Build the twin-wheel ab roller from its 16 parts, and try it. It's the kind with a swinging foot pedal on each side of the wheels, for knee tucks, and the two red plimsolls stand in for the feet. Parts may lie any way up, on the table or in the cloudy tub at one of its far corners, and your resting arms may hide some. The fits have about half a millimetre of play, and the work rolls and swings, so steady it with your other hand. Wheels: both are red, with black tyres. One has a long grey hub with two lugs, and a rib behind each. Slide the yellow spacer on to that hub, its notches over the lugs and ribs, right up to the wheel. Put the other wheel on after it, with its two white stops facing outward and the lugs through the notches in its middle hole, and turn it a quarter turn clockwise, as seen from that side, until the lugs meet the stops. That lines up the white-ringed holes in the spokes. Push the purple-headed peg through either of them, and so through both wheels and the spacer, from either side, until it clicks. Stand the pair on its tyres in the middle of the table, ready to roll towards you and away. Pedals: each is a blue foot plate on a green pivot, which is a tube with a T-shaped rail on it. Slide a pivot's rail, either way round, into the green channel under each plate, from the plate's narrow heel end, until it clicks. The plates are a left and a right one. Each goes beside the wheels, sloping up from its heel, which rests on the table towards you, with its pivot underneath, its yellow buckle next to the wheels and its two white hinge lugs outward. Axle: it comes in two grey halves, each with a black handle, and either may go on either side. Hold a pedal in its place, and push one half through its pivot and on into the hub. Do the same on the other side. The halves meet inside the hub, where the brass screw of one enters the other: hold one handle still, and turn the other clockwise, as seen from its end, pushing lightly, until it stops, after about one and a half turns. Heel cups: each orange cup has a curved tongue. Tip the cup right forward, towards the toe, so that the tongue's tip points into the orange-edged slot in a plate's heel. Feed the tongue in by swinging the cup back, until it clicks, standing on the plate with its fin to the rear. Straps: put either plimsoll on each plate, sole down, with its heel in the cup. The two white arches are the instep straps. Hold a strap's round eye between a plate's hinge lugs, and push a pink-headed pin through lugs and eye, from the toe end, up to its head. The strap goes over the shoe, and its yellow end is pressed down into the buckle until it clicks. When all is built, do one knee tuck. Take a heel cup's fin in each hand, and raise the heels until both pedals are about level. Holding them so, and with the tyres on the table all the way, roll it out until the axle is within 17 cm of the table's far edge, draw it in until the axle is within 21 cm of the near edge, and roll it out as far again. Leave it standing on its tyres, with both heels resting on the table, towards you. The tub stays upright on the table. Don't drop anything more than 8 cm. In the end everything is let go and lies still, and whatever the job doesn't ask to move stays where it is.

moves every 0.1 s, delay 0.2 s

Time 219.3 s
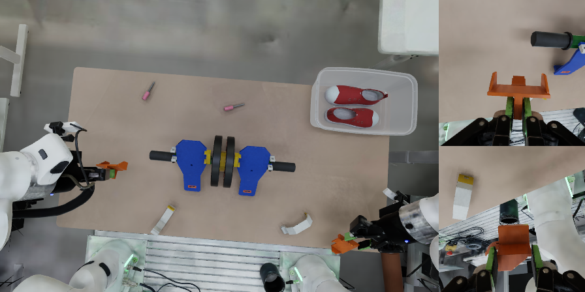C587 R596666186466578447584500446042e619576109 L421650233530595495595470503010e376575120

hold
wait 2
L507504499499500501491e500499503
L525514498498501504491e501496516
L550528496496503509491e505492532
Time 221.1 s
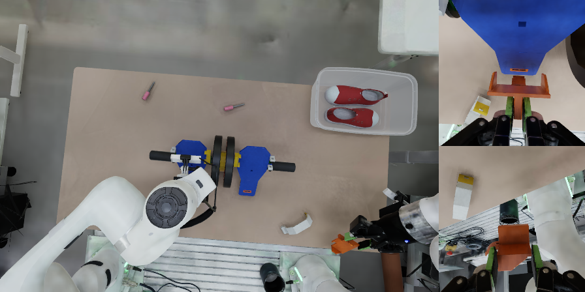C587 R596666186466578447584500446042e619576109 L473680216501599488600499494010e392571147

hold
L500502502
L500505505
L501506506
L502506506
L502504504501500499491
L501504503503500499491
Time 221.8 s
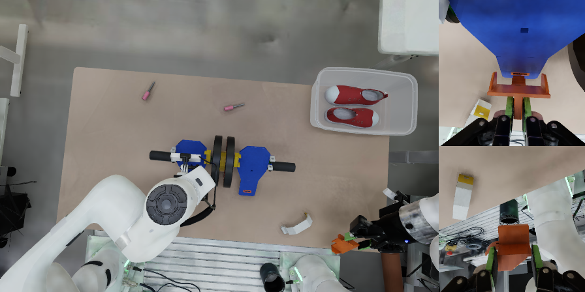C587 R596666186466578447584500446042e619576109 L472682217501599489600499494010e392571147

L500505500508500499491
L500504497512500499491
L500504494514500499491
L499505496514499499491
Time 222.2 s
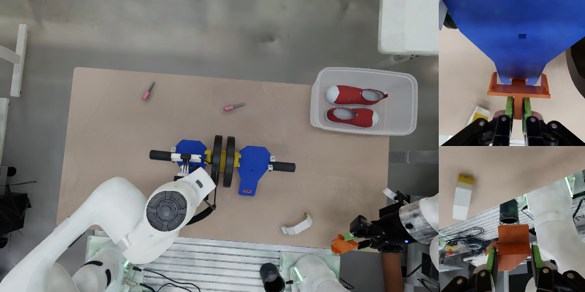C587 R596666186466578447584500446042e619576109 L473683218502600499600498493010e391571145

L499506497514499499491
L498506497514500499491
L498505497514500499491
L499505497514499499491
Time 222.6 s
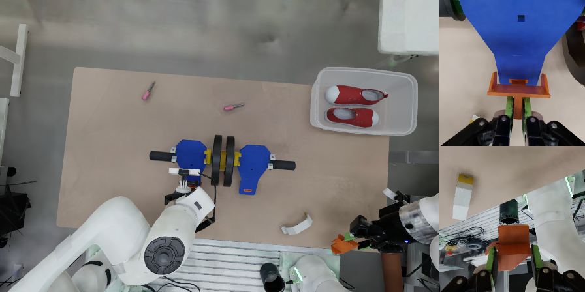C587 R596666186466578447584500446042e619576109 L473685216503598519600498493010e386571139

L499506497514499499491
L499506498514499499491
L499506498513500498491
L499506498513500498491
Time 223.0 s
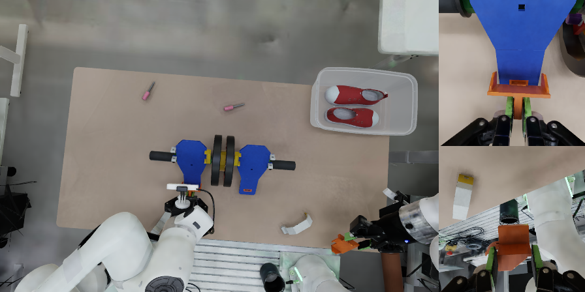C587 R596666186466578447584500446042e619576109 L473687215504592539600499493010e385572133

L499506499514499498491
L500506499514499499491
L500506499514500499491
L500506499514500499491
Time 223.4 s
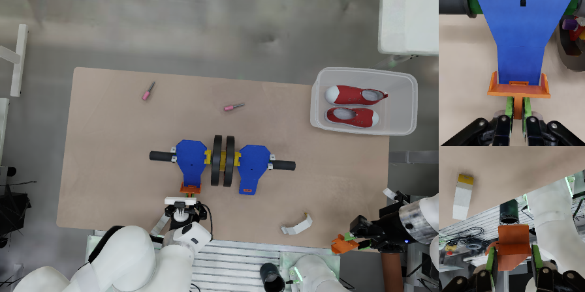C587 R596666186466578447584500446042e619576109 L472689214505582557600498493010e387572128

L500506499514499498491
L500506500513499498491
L501506500513500499491
L501507501513500499491
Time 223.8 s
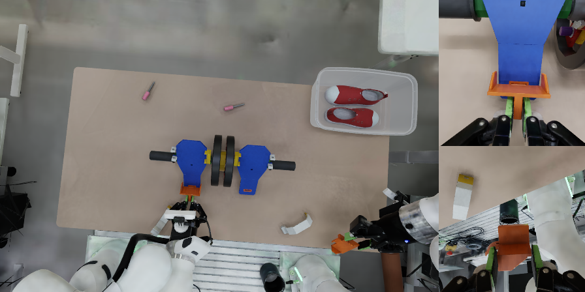C587 R596666186466578447584500446042e619576109 L472691214506569572600498493010e391573125

L502506500512499499491
L502506501510499498491
L502505501505500499491
L501504501
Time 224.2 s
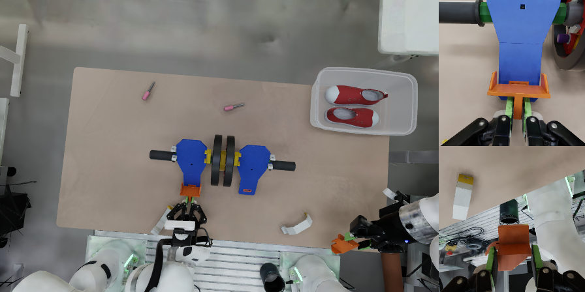C587 R596666186466578447584500446042e619576109 L472692214506555583600499493010e395573126

L500504501
L500503500
L500503500
L500503500
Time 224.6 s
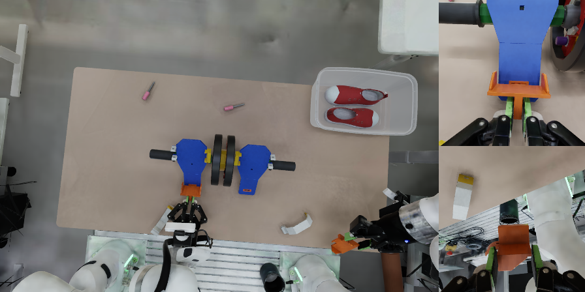C587 R596666186466578447584500446042e619576109 L473692215507553584600499493010e396572127

L500503500
L500503500
L500503500
L500503500
L500502500495500500491
L500500501491500501491
L500498502488500501491
L500497502489500501491
L500497501493500501491
L501497500496500501491
